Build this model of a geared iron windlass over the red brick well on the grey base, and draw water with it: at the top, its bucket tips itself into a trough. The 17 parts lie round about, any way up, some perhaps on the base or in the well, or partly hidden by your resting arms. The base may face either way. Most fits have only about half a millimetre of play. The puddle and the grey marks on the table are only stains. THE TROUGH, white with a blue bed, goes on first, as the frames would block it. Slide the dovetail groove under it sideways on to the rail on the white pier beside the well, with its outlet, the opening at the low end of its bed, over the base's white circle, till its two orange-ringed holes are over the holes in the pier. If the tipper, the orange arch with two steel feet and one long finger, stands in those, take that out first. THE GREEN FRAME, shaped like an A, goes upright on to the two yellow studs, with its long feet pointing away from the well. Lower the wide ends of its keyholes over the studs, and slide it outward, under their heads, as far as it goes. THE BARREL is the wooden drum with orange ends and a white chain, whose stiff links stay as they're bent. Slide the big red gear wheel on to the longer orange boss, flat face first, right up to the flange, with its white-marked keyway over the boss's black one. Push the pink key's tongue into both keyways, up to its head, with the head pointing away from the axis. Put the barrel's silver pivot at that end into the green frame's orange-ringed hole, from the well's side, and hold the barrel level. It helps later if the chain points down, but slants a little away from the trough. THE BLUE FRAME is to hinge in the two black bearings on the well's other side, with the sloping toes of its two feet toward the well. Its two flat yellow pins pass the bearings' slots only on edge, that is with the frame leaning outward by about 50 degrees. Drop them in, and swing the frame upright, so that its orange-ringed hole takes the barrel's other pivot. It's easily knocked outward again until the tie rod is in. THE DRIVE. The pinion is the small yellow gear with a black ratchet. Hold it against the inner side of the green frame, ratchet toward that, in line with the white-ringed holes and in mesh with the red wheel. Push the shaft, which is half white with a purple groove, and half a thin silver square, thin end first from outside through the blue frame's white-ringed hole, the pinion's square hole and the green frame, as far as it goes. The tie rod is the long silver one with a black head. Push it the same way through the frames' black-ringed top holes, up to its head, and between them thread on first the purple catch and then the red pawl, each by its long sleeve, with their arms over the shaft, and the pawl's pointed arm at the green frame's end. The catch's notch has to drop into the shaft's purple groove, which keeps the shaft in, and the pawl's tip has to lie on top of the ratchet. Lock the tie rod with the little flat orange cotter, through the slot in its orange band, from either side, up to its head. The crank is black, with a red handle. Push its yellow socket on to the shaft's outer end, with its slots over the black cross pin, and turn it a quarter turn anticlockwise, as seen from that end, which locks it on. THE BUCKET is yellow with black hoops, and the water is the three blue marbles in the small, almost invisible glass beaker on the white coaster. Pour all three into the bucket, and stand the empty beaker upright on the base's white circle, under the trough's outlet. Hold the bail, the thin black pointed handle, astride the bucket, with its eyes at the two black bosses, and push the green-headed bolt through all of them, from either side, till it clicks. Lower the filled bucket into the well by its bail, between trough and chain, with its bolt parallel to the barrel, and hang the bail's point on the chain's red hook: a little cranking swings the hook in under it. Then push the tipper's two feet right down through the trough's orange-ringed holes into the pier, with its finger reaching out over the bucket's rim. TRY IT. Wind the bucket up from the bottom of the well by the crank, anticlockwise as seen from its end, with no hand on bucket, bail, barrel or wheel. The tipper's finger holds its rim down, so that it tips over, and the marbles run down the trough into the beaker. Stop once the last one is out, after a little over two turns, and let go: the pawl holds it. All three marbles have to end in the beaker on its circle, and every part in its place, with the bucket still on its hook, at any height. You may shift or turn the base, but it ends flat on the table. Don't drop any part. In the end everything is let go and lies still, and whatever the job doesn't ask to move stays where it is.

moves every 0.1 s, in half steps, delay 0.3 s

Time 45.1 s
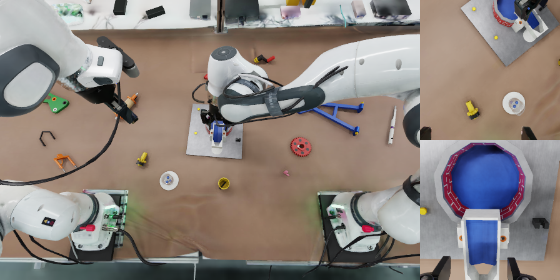C571 R504700329496598479600502491058e606586295 L436634315509600504574496433085e371574210

R517454485516486513500 L402532538508472506500
R516462487515488510500 L418526529508478506500
R520464485517486511500 L416528528507476504500
R517464485520486513500 L414528531507476504500
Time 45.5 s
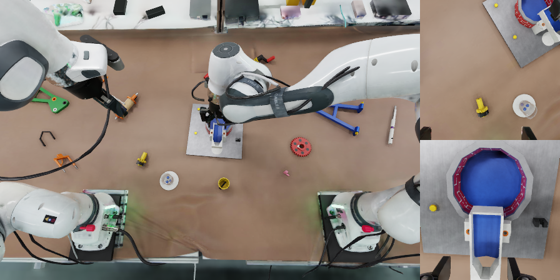C571 R504695329494598482600505493058e607584292 L428638320508600504580496441085e371574209

R516462484523484516500 L403532536507472504500
R516468487518486512500 L418528529507478504500
R519468486520486513500 L418530529504476505500
R516468487522486514500 L416532533504476505500
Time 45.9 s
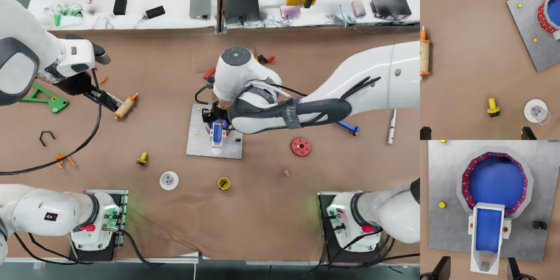C571 R505689327488599493599512500058e612577284 L416642326507600505588496452085e373574209

R514466486525484517500 L408534540503472507500
R514472486520486513500 L424530534503478507500
R514470486521486512500 L423534535501478506500
R514466486523486513500 L419534538501476506500
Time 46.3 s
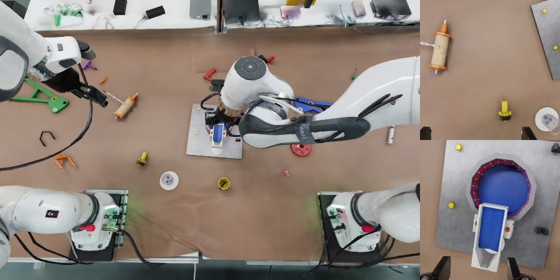C571 R506686325481598503598518507058e616572276 L405645331507600507593496463085e375574210

R512464486526486515500 L409538543501474506500
R512468489521488512500 L424532534501478506500
R512466489521488512500 L422534534501478506500
R512464489524486514500 L421534536501476506500
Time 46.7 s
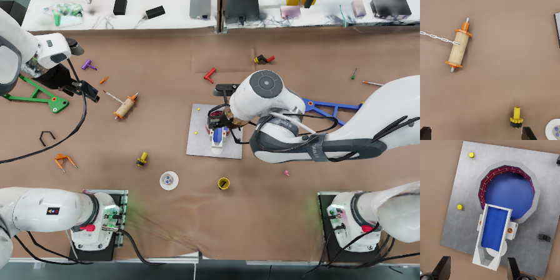C571 R507683322475596512596523514058e619569268 L396648335506600507596496472085e377572212

R509460487528484516500 L411536539500474507500
R508466488521486512500 L426530532498480506500
R507472493516490506500 L424530534498478506500
R502476497509494501500 L421530539498478506500
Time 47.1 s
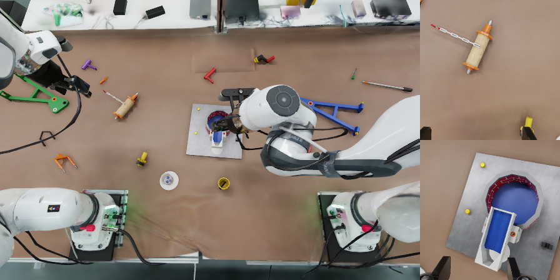C571 R508679320467592522593529522058e622567259 L385653341505600507599496486085e379570218

R493480500506494502500 L412530545500474507500
R490484501503496502500 L425524536501480506500
R489486502 L424526538498478506500
R490486501 L421528539498478506500
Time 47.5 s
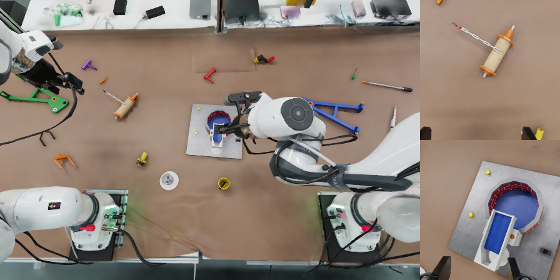C571 R511677319463589527592530527058e625566253 L375658346504600507600496497085e380567224

R489486502 L412530542498474506500
R489486502 L425524536498480506500
R489486502 L422526537498480506500
R489486502 L421528539498478506500
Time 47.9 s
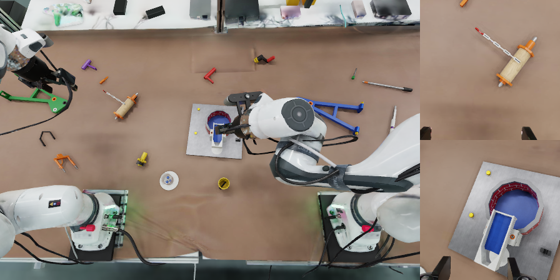C571 R511677319463589528591530527058e625566253 L366662351504600507600496507085e380566231

R489486502 L413532543498474506500
R490486501 L426526535498480506500
R492488502 L425528536498480506500
R493490500 L421528539498478506500
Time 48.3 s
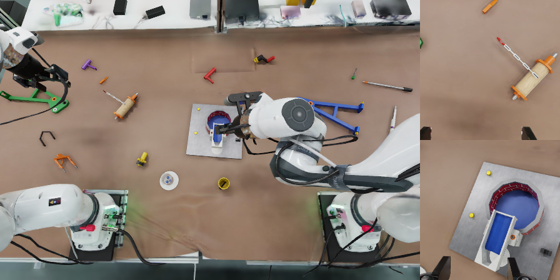C571 R511677319462588528591530528058e625566253 L354666357503600506598495520085e378564241

R493492500 L413532543497476508500
R493494500 L426526535497480508500
R493494500 L423528535498480506500
R493494500 L422530537498478506500
